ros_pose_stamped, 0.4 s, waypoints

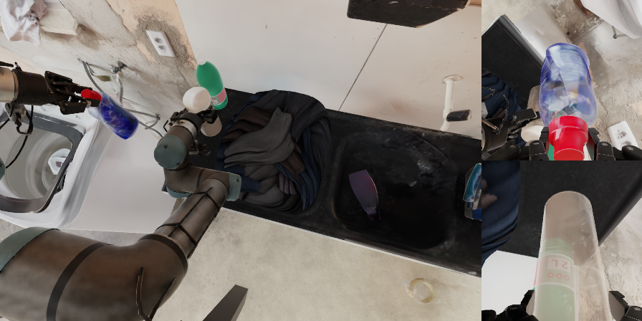R 746 -83 197, 75 19 -63, -26 96 -2, 84. L 619 137 407, 44 -31 -84, 60 80 2, 46. Camera 389 -446 960, 26 20 -94, 28 -95 -13
right_pose: {position: {x: 0.7455, y: -0.0835, z: 0.1966}, orientation: {x: -0.124, y: 0.895, z: 0.048, w: 0.425}}
right_gripper: {position: 0.0845}
left_pose: {position: {x: 0.6185, y: 0.1366, z: 0.4068}, orientation: {x: 0.307, y: 0.909, z: -0.082, w: 0.268}}
left_gripper: {position: 0.0455}

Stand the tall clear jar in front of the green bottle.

right_pose: {position: {x: 0.7460, y: -0.0836, z: 0.1964}, orientation: {x: -0.124, y: 0.895, z: 0.048, w: 0.426}}
right_gripper: {position: 0.0876}
left_pose: {position: {x: 0.6186, y: 0.1366, z: 0.4068}, orientation: {x: 0.307, y: 0.909, z: -0.082, w: 0.268}}
left_gripper: {position: 0.0052}
